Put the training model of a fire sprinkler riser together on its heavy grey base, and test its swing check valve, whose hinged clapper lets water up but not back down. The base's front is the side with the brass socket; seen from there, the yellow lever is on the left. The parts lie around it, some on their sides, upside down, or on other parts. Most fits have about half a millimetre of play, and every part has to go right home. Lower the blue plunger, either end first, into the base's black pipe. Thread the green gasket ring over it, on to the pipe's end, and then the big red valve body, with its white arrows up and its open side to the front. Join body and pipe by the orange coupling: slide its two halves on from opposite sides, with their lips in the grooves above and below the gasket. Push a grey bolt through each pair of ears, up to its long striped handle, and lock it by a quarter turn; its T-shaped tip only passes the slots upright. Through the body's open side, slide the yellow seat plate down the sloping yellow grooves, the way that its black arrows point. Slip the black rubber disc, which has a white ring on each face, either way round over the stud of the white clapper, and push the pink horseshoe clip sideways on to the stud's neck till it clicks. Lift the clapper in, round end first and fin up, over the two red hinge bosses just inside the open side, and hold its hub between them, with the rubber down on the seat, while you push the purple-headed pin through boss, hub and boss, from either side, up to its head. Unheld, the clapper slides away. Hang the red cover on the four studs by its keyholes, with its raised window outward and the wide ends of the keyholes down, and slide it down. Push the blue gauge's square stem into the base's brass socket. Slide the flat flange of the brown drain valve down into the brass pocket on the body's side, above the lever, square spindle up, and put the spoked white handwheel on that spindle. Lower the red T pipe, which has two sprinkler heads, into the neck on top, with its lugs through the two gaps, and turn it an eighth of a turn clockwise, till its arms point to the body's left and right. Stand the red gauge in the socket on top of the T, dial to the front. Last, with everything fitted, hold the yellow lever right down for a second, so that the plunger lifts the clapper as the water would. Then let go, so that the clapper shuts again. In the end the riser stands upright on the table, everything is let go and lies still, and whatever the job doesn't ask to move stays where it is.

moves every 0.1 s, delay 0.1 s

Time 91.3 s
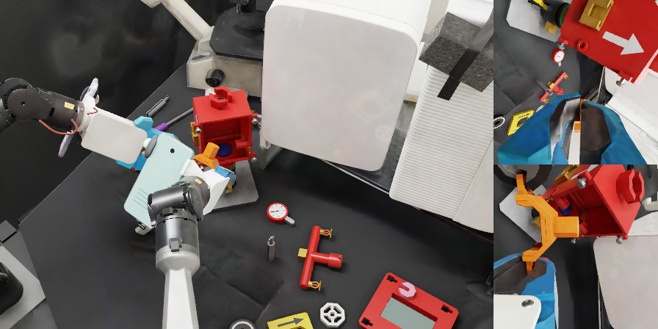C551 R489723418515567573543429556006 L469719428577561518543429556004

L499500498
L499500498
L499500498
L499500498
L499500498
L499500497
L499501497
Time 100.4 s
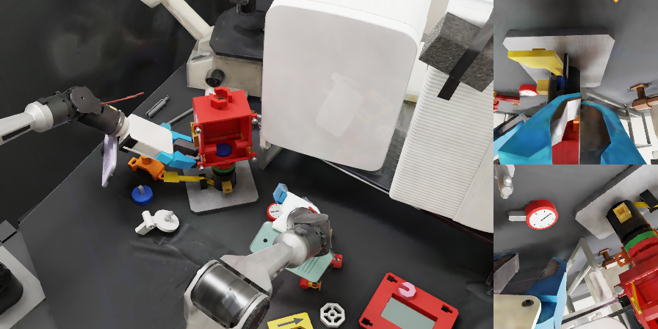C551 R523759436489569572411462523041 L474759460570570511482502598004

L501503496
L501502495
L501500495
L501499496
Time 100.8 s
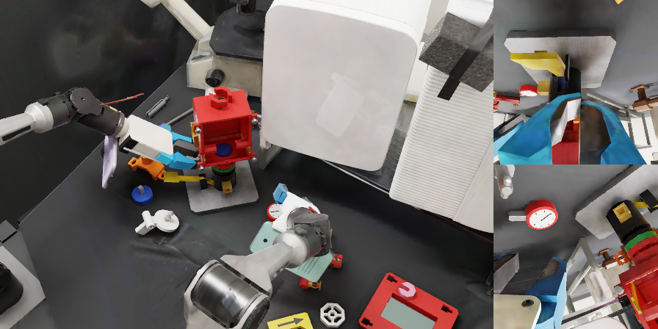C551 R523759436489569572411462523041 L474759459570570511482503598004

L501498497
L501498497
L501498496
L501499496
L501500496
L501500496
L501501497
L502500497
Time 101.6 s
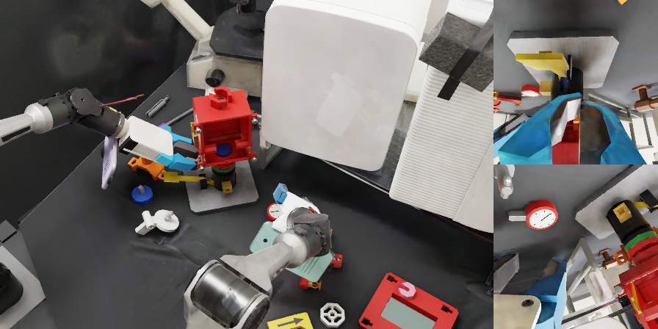C551 R523759436489569572411462523041 L475759459570570511482503598004

L502499497
L501501497
L501502498
L501502498
L501501498
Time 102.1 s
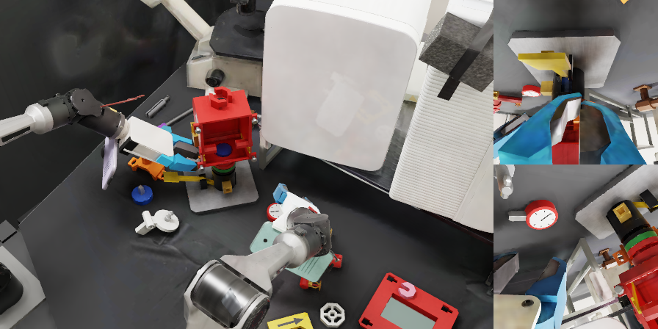C551 R523759436489569572411462523041 L475759458570570511482503598004

L501500497
L501499497
L501498497
L501498497
L501498497
L501498497
L501499497
L501500497
L501500497
L501501497
L501500497
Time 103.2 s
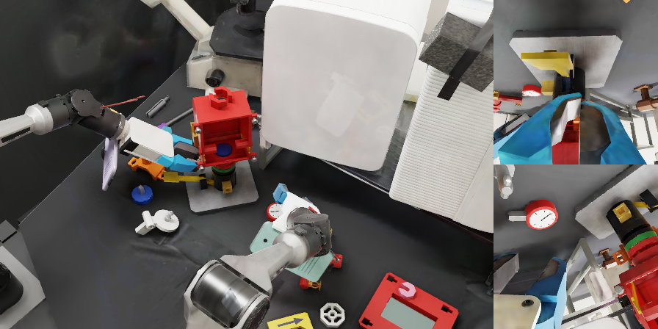C551 R523759436489569572411462523041 L475759458570570511482503598004

L501500497
L501500495
L501500493
L502500492
L502500491
L502500490
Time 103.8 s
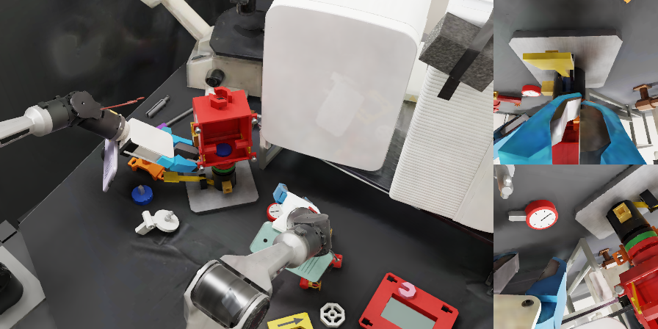C551 R523759436489569572411462523041 L475759458570570512481502598004

L503501488
L503501488
L502500489
L502500489498503500496
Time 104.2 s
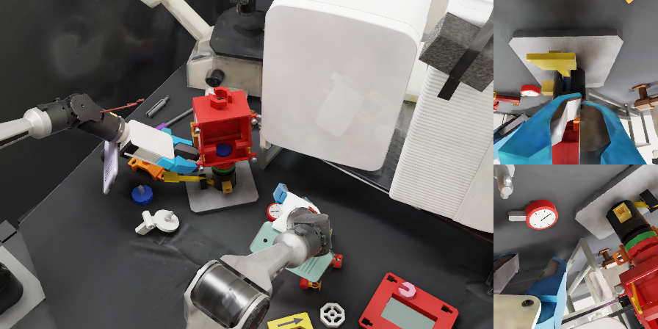C551 R523759436489569572411462523041 L475759457570570514480501598004

L502501489498503500496
L502500489499503500496
L502500489499503500496
L502501490498503501496
L500500500500500500496
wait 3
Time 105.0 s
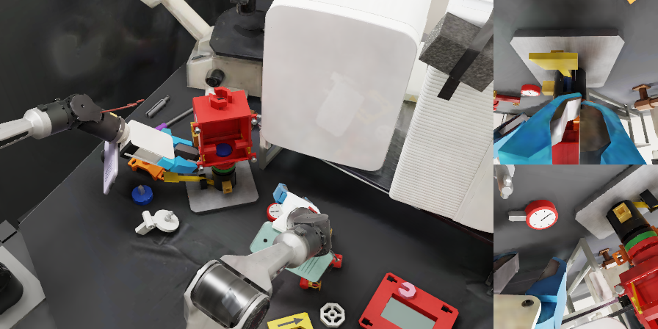C551 R523759436489569572411462523041 L475759457570570513480502598004

L499500503500502500496
L498500505499503501496
L499499505499503501496
L499499504
L499500505
L499501504
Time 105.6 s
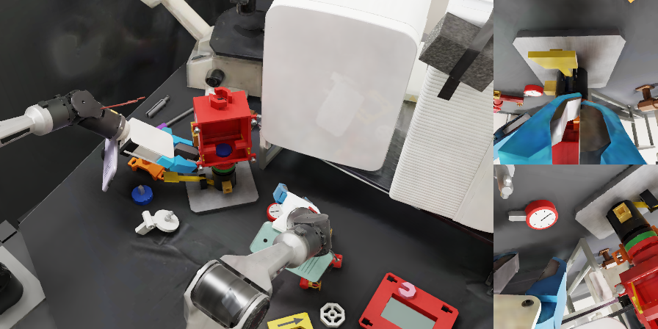C551 R523759436489569572411462523041 L475759457570570510482503598005

L499501504
L499502504
L499503505
L499502505
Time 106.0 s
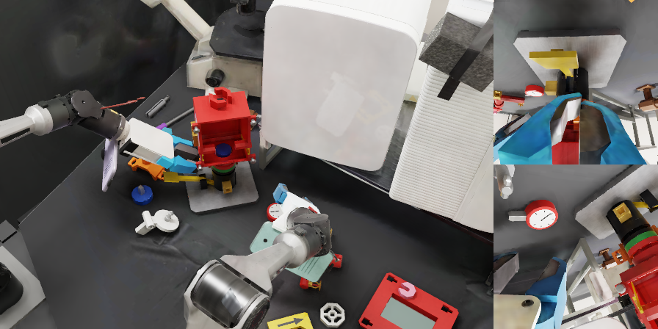C551 R523759436489569572411462523041 L475759456570570510483503598005

L499501505
L499500505
L499500505
L499499505
L499499505
L499499505
L499500505
L499501505
L499501505
L499501504
L499501504
L500501504
L500500504
L500500504
L500500503
L500500503
L500500503
L500500503
L500500503
L500500502
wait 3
L500500499
L501500496
L501501494
L502502492
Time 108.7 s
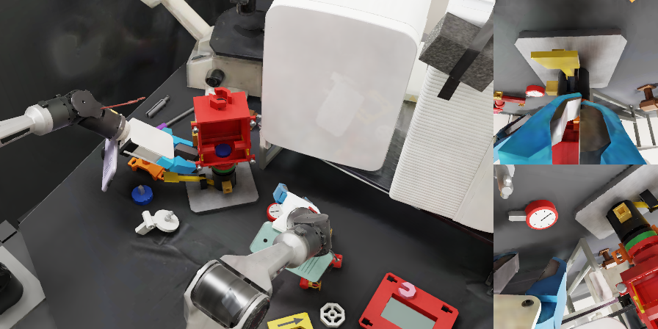C551 R523759436489569572411462523041 L475759456570571510483503599005

L501502492
L501501493
L501501493
L501502493
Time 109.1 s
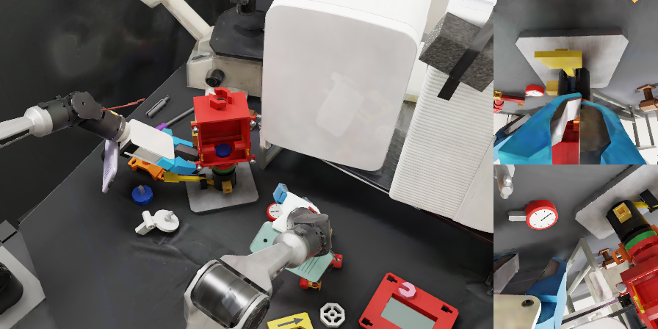C551 R523759436489569572411462523041 L475759456570571511482503598005

L501502493
L501501493
L501501494
L501501494
L501501495
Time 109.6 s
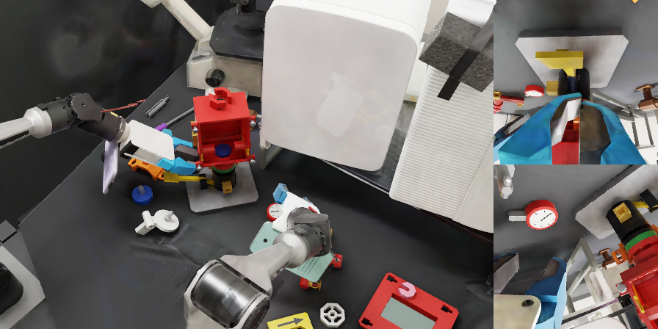C551 R523759436489569572411462523041 L475759456570570512482502598005

L501501496
L501501496
L501501496
L501501497
L501501497
L501501497
L500501497
L500501497
L500500497
L500500500
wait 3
L500499502
L499497505
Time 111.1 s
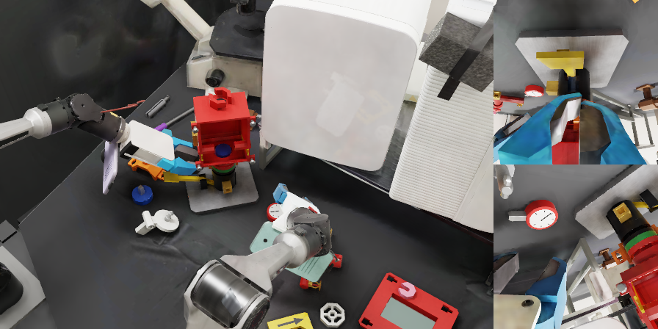C551 R523759436489569572411462523041 L475759456570570512482502598005

L499497505
L499498504
L499498504
L499498504
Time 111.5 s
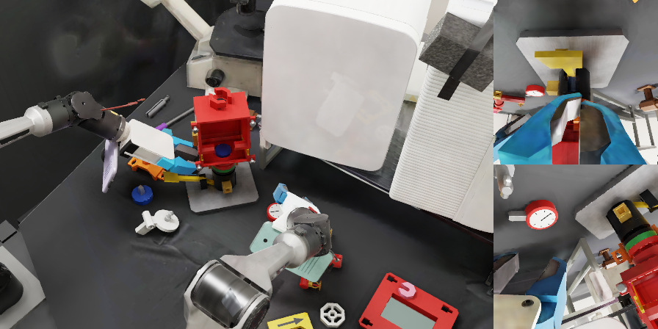C551 R523759436489569572411462523041 L475759456570571510482503598005

L499498504
L499498504
L499498504
L499498504
L499498504
L500498503
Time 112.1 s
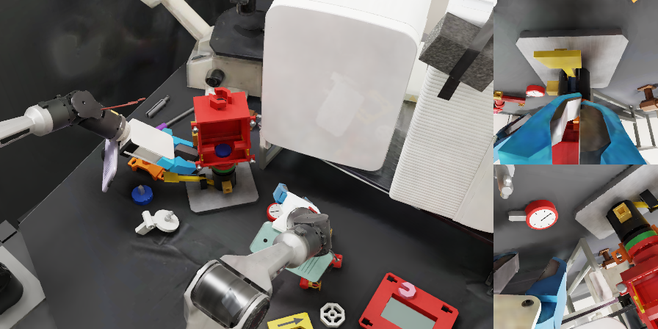C551 R523759436489569572411462523041 L475759456570571510483503598005

L500498503
L500498503
L500498503
L500499503
L500499503
L500499503
L500498502
L500499502
L500499502
L500499502
L500499502
L500499502
L500499502
L500499502
L500499502
R510497490500502498500 L500499501501499500518
R521493480500503496500 L500499501501499500518
R529491472500504494500 L499500500500499500512
R530489468499504490500 L492497499
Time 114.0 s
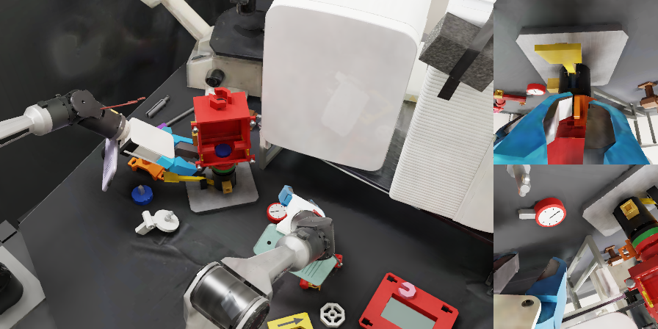C551 R528758433492569572411463526041 L476758456570570510483502599021

R529490467499504488500 L485491499
R528490467498505487500 L480487497
R531490467498507486500 L472488504499496503500
R533489467498508485500 L466490512498492504500
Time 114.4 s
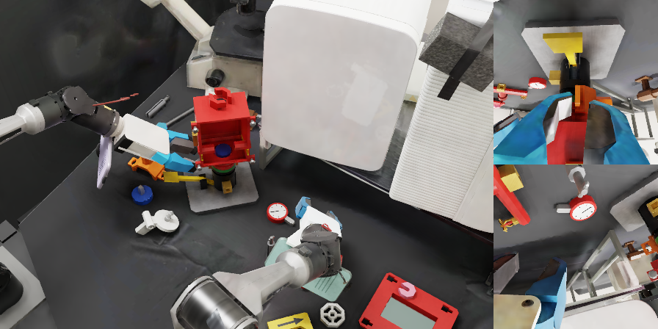C551 R537754423504570572409472532041 L473753455571569511483502598021

R531490470499508486500 L466491517498490505500
R531490471499508486500 L468497526497488505500
R530490471499508486500 L470503533497487506500
R531489471498508485500 L471506538497485506500
